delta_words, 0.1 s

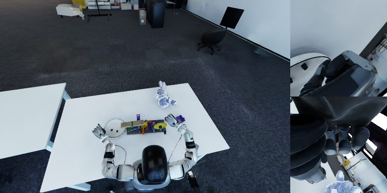R 209 859 525, 7 67 74, 89 29 -35, 14, tips 7 -82 133, 7 -109 131, 13 -77 86, 27 -80 86, 39 -82 70. L -353 932 473, -17 63 76, -65 -65 40, 33, tips 7 70 135, 3 116 134, 10 78 86, 25 81 82, 38 84 71. Camera 1011, 1 75 66, 100 -2 0

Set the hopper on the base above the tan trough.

R right 63 down 34 away 20 tipnear 2 cw 19 tipleft 7 close 2i500500500m500500500r500500500 L right 0 tipaway 0 open 4t500500500i500500500m500500500l500500500
